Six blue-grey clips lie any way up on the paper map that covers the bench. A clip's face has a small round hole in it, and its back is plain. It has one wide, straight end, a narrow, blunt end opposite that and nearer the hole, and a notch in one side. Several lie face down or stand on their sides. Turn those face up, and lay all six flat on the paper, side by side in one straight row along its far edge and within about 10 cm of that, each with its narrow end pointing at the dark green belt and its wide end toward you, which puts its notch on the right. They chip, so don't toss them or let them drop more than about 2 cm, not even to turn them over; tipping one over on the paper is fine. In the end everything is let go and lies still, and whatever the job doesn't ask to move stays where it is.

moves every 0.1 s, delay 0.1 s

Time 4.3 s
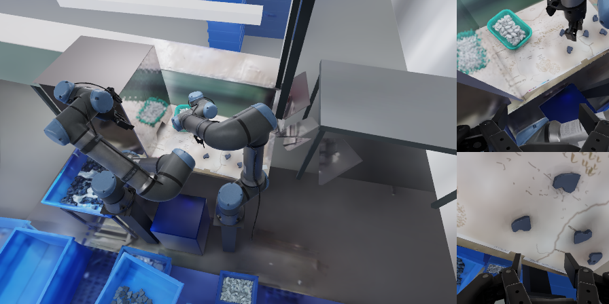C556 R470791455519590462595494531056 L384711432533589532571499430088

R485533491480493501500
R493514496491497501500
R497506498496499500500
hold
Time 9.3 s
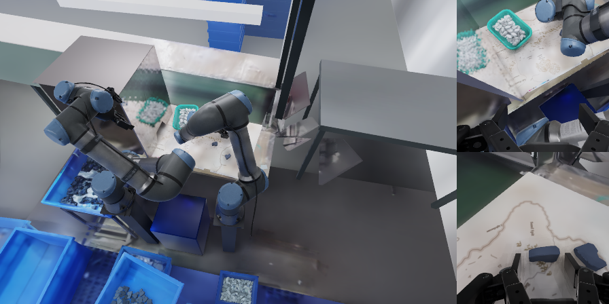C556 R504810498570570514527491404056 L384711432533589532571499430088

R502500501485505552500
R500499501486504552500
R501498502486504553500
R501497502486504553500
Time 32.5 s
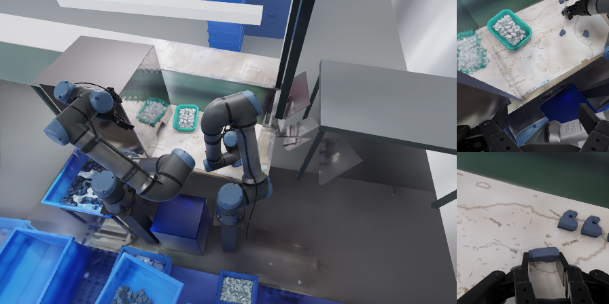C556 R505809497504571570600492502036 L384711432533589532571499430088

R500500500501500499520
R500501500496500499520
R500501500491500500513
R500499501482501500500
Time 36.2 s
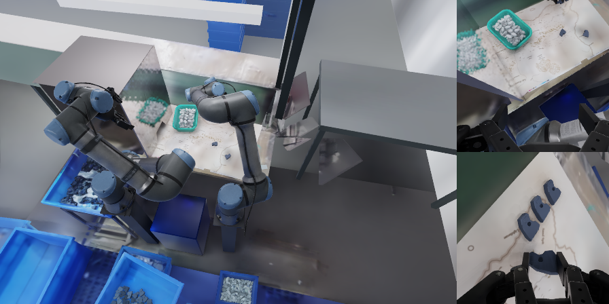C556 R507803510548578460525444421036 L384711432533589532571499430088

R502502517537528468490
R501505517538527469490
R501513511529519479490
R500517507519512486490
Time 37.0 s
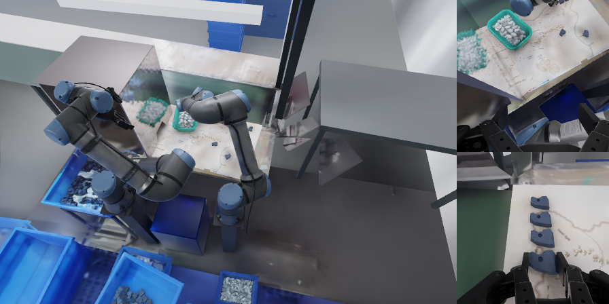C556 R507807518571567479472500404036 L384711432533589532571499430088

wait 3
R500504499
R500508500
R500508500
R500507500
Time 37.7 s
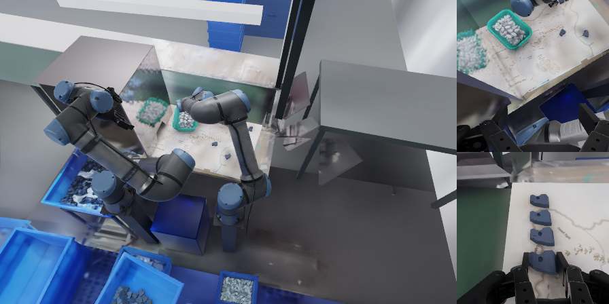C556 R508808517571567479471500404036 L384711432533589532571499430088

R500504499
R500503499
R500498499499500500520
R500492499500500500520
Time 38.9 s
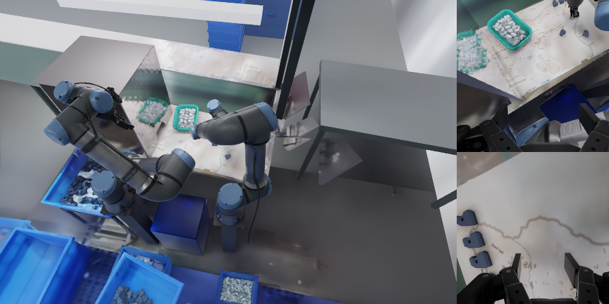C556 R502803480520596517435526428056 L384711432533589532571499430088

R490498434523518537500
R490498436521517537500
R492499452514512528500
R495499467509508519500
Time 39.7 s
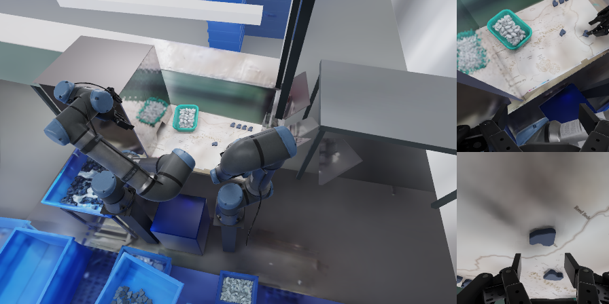C556 R498802454479587545412503453056 L384711432533589532571499430088

hold
hold
R501511499
R502522498500502500500
R502525497
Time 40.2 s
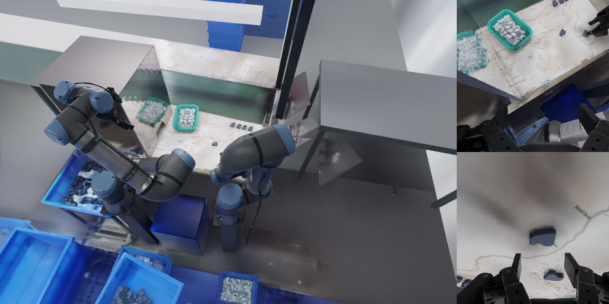C556 R498805454479587545412503453056 L384711432533589532571499430088

R501518499
R500508500
R500505500
R500501500500500500488
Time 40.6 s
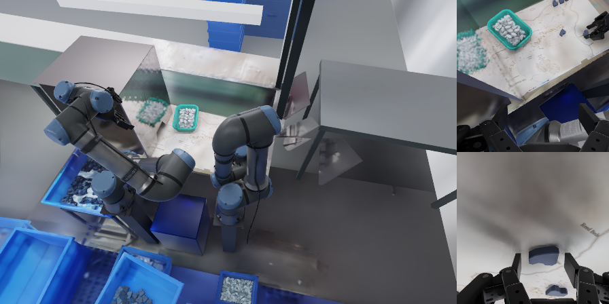C556 R499810454479587545411503454056 L384711432533589532571499430088

R500501500500500500488
R500500500500500500460
R500500500500500500460
R500497500500500500460
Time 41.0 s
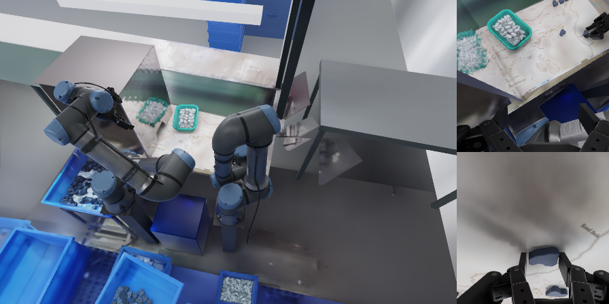C556 R499810454479587545411503454039 L384711432533589532571499430088

R500493500500500500464
R499486505496499495464
R498482510492498491464
R496482518484495483490
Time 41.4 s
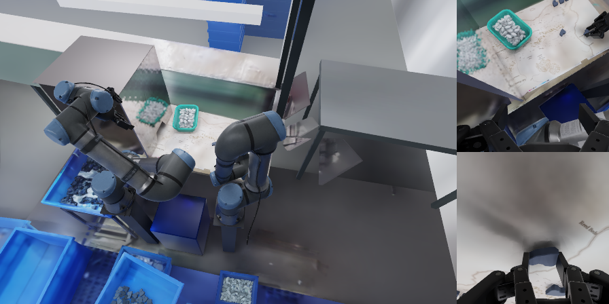C556 R499808454482589542411504454036 L384711432533589532571499430088

R496489521479494479490
R495493527472492474490
R495495529469491473490
R495497532465490472490
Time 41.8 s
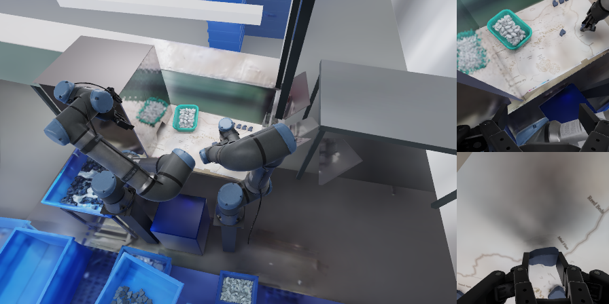C556 R497803463511599509420514442036 L384711432533589532571499430088

R494498532463490472490
R494499533461491473490
R493499533460491474490
R494502533460492476490
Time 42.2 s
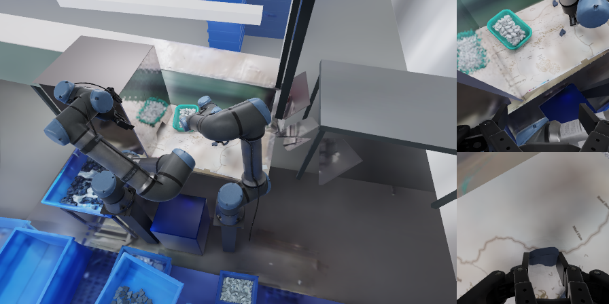C556 R495802475545583467432508427036 L384711432533589532571499430088

R493504532460493477490
R495510523471496483490
R497515515481498489490
R500512505493499496490
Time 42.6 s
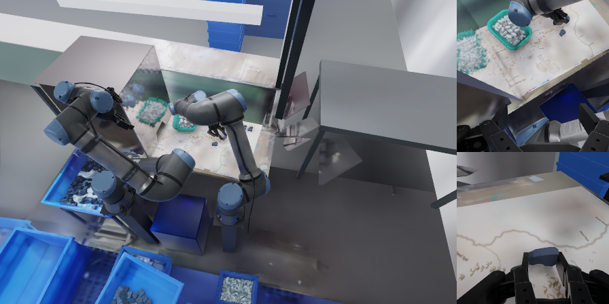C556 R493805484564552443437493423036 L384711432533589532571499430088

R500506503497499499490
hold
hold
hold
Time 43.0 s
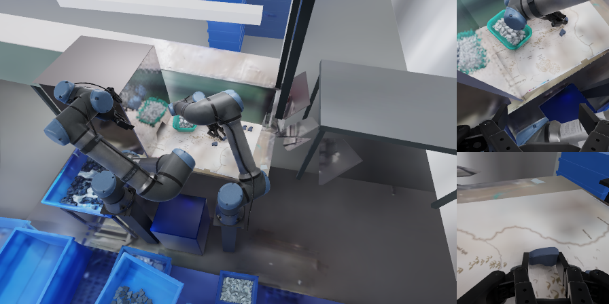C556 R493807485565550442437492423036 L384711432533589532571499430088

R500503500
R500506500
R500507500
R500506500
R500504500
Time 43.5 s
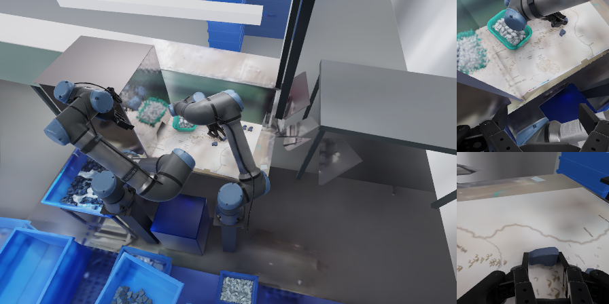C556 R493808485564550442437492423036 L384711432533589532571499430088

R500503500
R500502500500500499520
R500501500500500500520
R500501500504501505520
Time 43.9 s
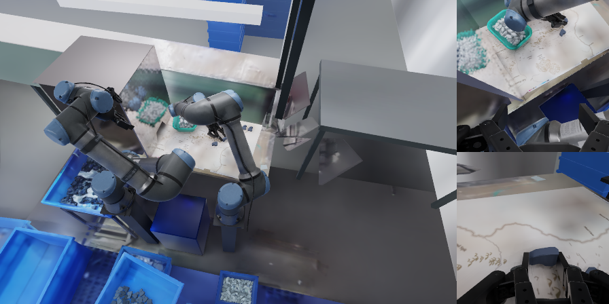C556 R493809485565550442437492423043 L384711432533589532571499430088

R500501499509501512513
R501501499519503524500
R501501499527504533500
R501500499532505540500
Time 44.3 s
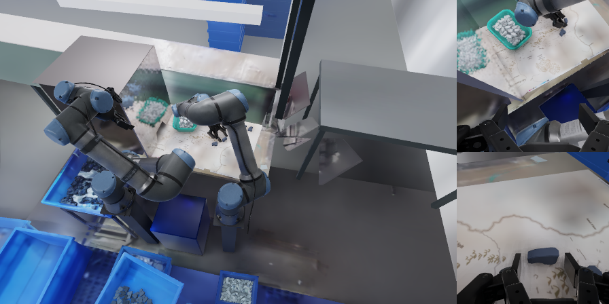C556 R493810485547575453437491423056 L384711432533589532571499430088

R500500499533504540500
R500499500532504540500
R500499500532504539500
R501498500531504538500
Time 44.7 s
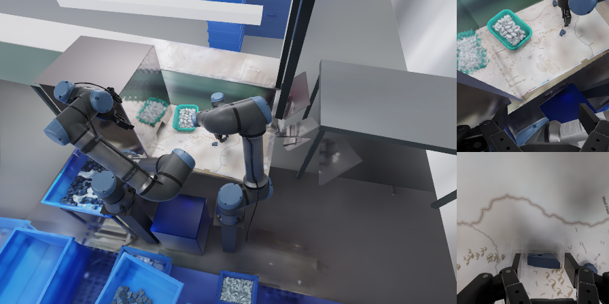C556 R493811485498599489437491423056 L384711432533589532571499430088

R501498499531504537500
R501498500529504535500
R501498499528504533500
R501499499520503524500
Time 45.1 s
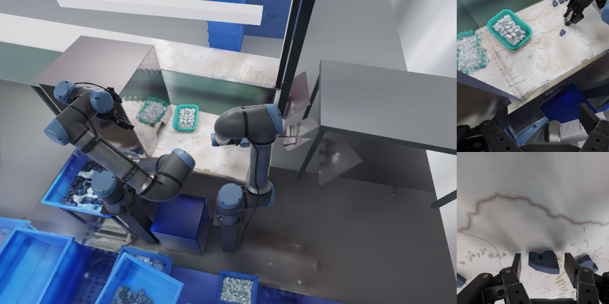C556 R493810485459588523438492422056 L384711432533589532571499430088

R501500498514502516500
R500500500506501507500
R500501499502501503500
hold
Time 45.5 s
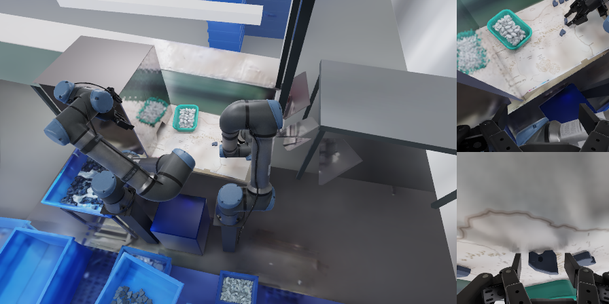C556 R493810485444574538437493422056 L384711432533589532571499430088

hold
hold
hold
R501499500500500500488
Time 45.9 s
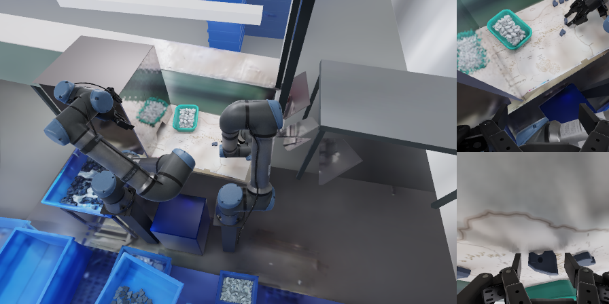C556 R493810485444574538437492423056 L384711432533589532571499430088

R501500500500501500488
R501500500500501500460
R501500500500501500460
R500497500500500500460
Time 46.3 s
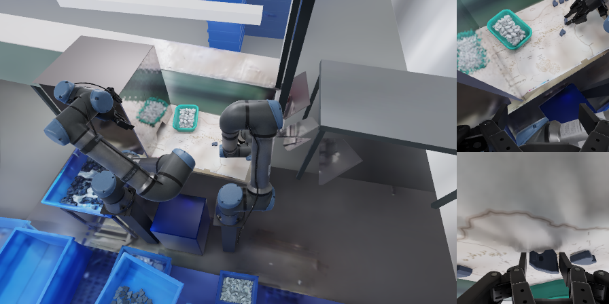C556 R493809485445574539436492423039 L384711432533589532571499430088

R500493500500500500464
R501485511496498487464
R503481521492496474464
R504482534487492460490
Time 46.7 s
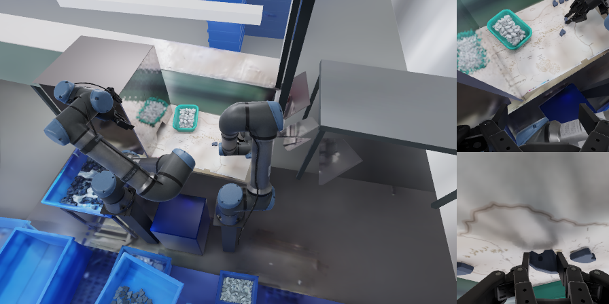C556 R494807487451580535437495422036 L384711432533589532571499430088

R505491536485491456490
R505495540481489453490
R505497540480489453490
R505499541477489454490
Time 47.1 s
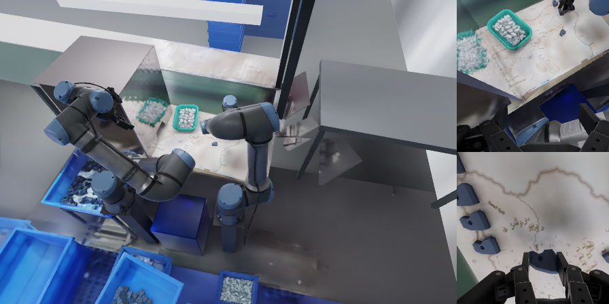C556 R495803500500599513449511415036 L384711432533589532571499430088

R505500540476490455490
R505502539475491457490
R505504538474491459490
R503511528481494471490
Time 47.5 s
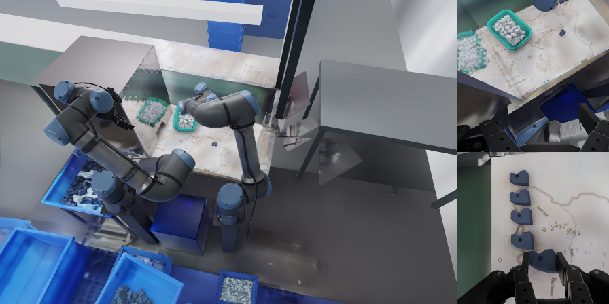C556 R497803516559579484469505405036 L384711432533589532571499430088

R501516518488497483490
R500514506496500494490
R500507503
hold
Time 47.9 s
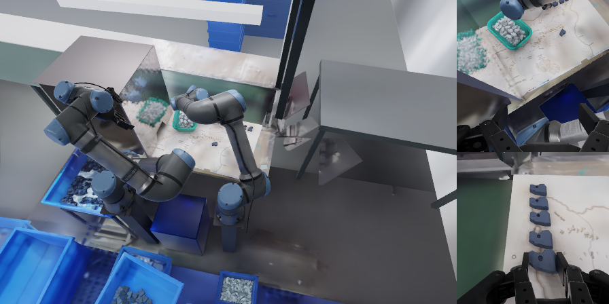C556 R498807520571567478471499404036 L384711432533589532571499430088

hold
hold
R499505501
R499509501
R499509501
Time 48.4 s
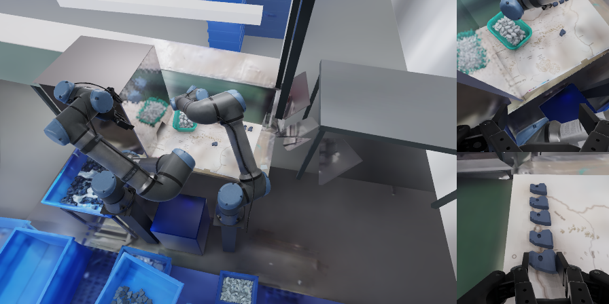C556 R498808520571567478471499404036 L384711432533589532571499430088

R499506500
R499503500
R499502500
R499498500500499500520
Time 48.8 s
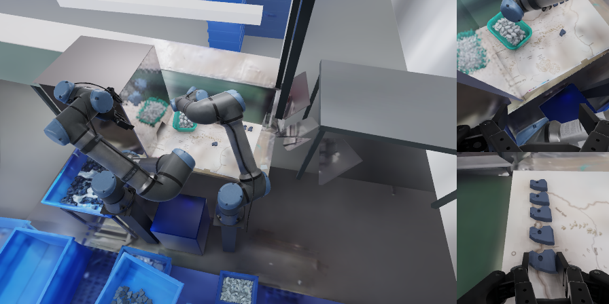C556 R498810520571567478471499404036 L384711432533589532571499430088

R499493500500499500520
R495485490489493508520
R491478481478487516513
R486481471468479524500
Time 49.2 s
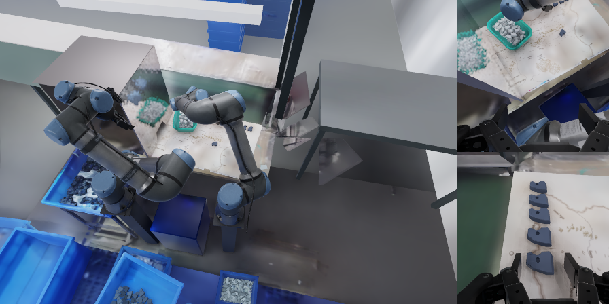C556 R496807518569569476476490403056 L384711432533589532571499430088

R486489468466477527500
R485495465466475530500
R485496466467475532500
R484496465470473534500
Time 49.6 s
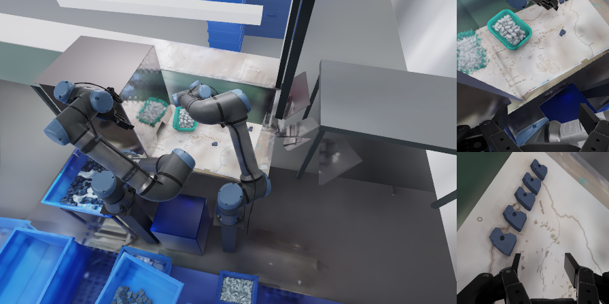C556 R490803505550577460521445419056 L384711432533589532571499430088

R484497466471473535500
R485497465474473537500
R485498466475473538500
R485498466478473539500
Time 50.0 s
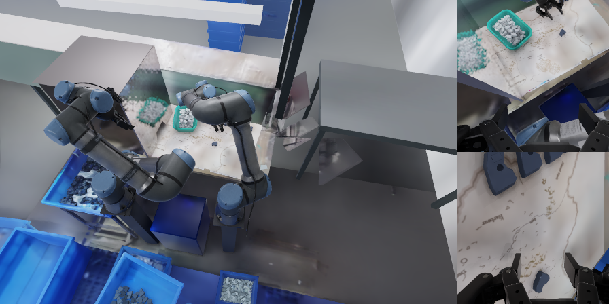C556 R485803494532579448565441451056 L384711432533589532571499430088

R484498467479473540500
R485498467482474541500
R485498467484476541500
R489498474489482532500
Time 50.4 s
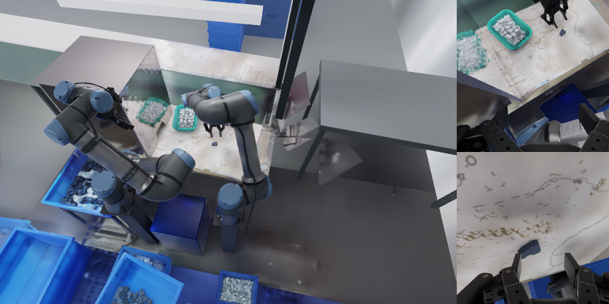C556 R480802481512575435597477491056 L384711432533589532571499430088

R492498482493488523500
R497498493497494511500
R499499497499498505500
hold
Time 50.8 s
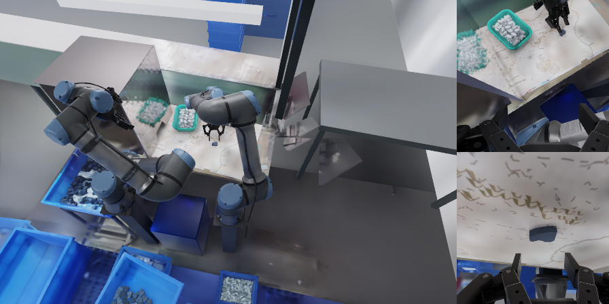C556 R477802475503570429600503507056 L384711432533589532571499430088

hold
hold
hold
R499509501
R499520500
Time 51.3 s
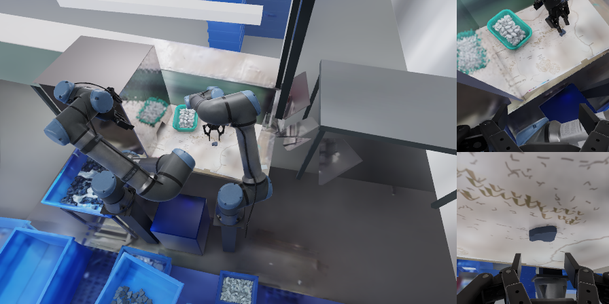C556 R477802475502571429600503507056 L384711432533589532571499430088

R499523500
R500519499
R500510500
R500506499
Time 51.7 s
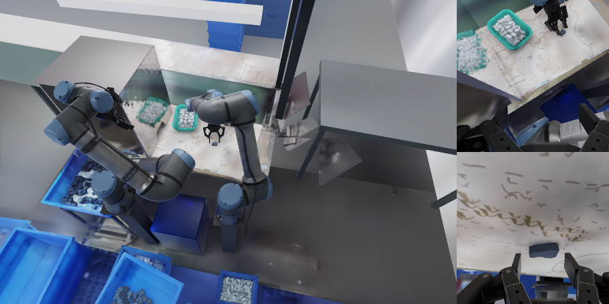C556 R477809475502571429600504507056 L384711432533589532571499430088

R500503499499500499488
R500502499500500499488
R500502499500500499460
R499501500500500500460
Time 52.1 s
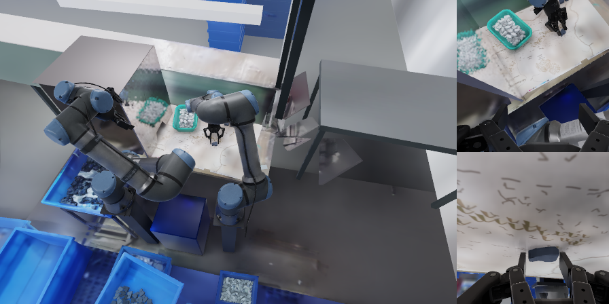C556 R477810475503571429600503506043 L384711432533589532571499430088

R499496500500500500460
R500492500500500500464
R501486507507506487464
R503480516514511475464
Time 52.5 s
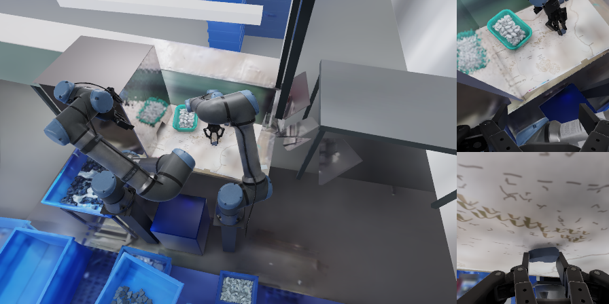C556 R477808475503571430600501506036 L384711432533589532571499430088

R503484524523518465490
R504491525527520463490
R504497526531523463490
R504497526532524464490
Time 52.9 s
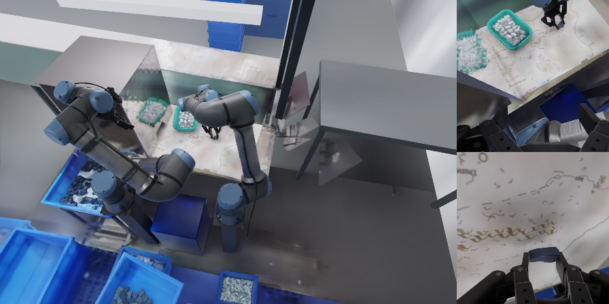C556 R478803485526584452587458474036 L384711432533589532571499430088

R504498527534525468490
R504499527536524469490
R504500527539524472490
R504500526540523474490
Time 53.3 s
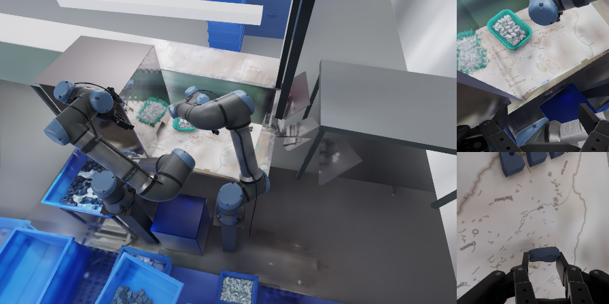C556 R480803493547585476558450435036 L384711432533589532571499430088

R504502526542522478490
R504503525542521480490
R503511518531515486490
R502515511520509491490
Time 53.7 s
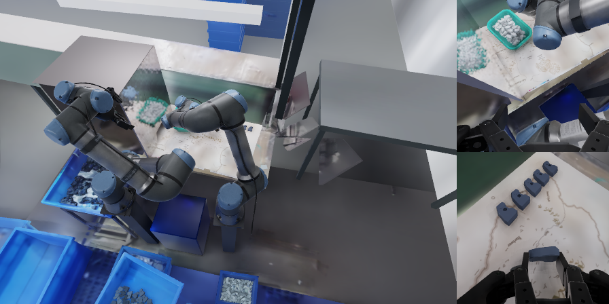C556 R481803503566575503525482405036 L384711432533589532571499430088

R501512504508503497490
R500505501503501499490
hold
hold
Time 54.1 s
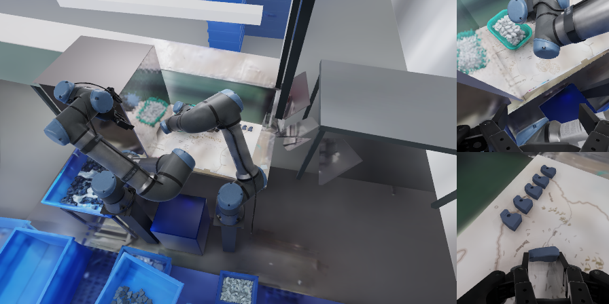C556 R481807505570571508519492402036 L384711432533589532571499430088

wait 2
R500504500
R500508500
R500509500
R500507500
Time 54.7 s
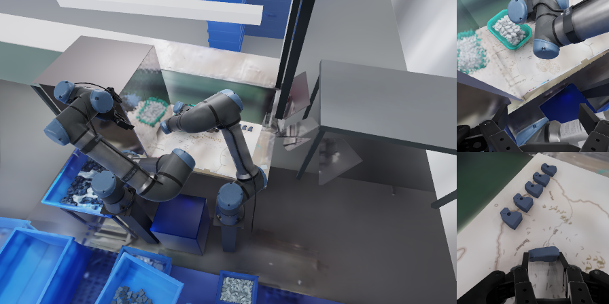C556 R481808505570571508519492402036 L384711432533589532571499430088

R500504500
R500502499
R500501499500500499520
R500501499500500499520
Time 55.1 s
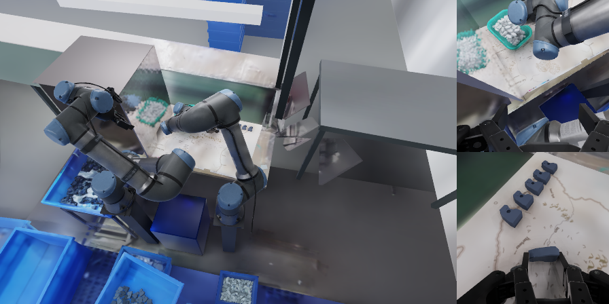C556 R481809505570571508519492402036 L384711432533589532571499430088

R500501500499500507520
R500501500497501514513
R502501500494503530500
R502501500492504541500
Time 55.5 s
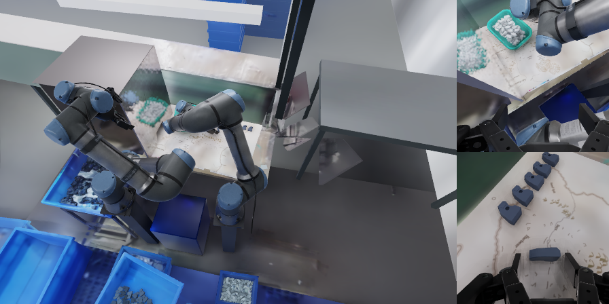C556 R481810505562579505519492402056 L384711432533589532571499430088

R502500501491504550500
R501499500491504550500
R501499500491504549500
R502498500491504549500
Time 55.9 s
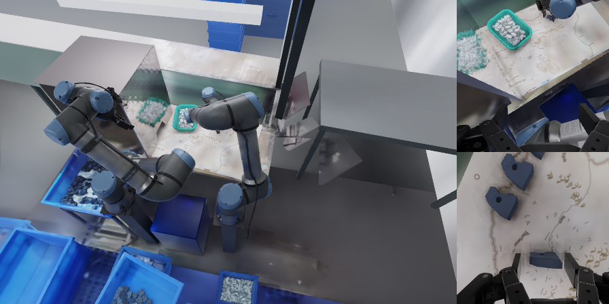C556 R482810505498600491519491402056 L384711432533589532571499430088

R502499501491504548500
R502498501492504547500
R501499500494503536500
R501499500496502526500
